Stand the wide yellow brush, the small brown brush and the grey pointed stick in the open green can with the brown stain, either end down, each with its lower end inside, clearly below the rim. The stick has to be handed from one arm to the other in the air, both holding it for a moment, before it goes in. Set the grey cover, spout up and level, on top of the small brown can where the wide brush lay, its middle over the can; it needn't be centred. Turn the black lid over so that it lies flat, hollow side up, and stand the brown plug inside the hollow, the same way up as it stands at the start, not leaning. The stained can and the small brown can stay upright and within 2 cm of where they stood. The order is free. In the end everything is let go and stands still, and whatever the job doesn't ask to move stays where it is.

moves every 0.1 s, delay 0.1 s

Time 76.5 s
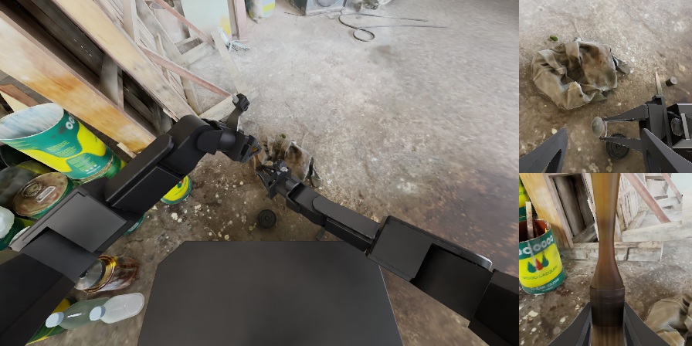C560 R497624329430517569570500571024e593591258 L494596330559570541570481431059e404580266

R501500502 L510504507
R501500502 L510503506
R501499502 L509502505
R500498501 L508499504
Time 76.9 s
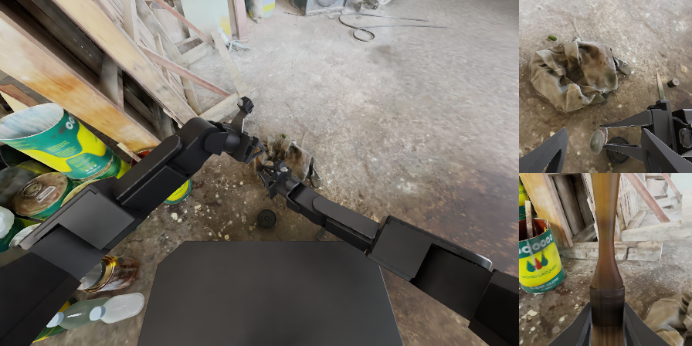C560 R497624330430518569570500571024e593591258 L496599332559570541570481431059e406580267

R500499501 L508499504
L509500505
L508500505
L507498503
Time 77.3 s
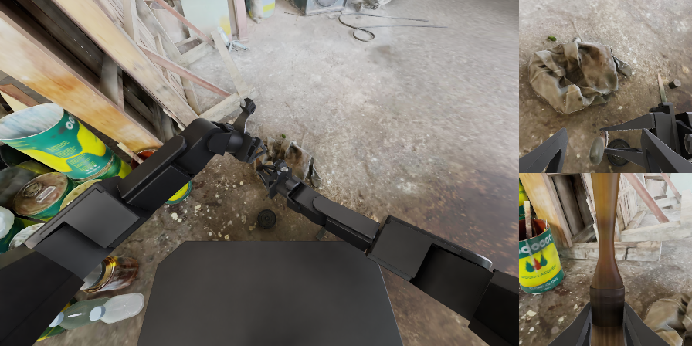C560 R498624330430518569570500571024e593591258 L498600333559570540570481431059e407581268

L505496503
L505495502
L505495502
L504496501
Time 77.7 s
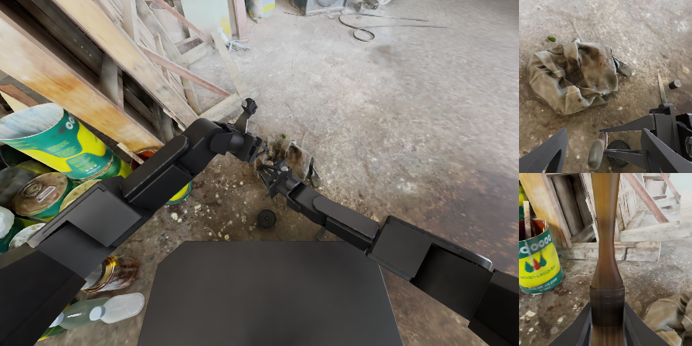C560 R498624330430517570571500571024e593591258 L498600333559570541570482431059e408581268

L503497501
L503497501
L503498501
L502498501
L502498501
L502498501
L502498501
L502498500
L501498500
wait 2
L500499500500500500460
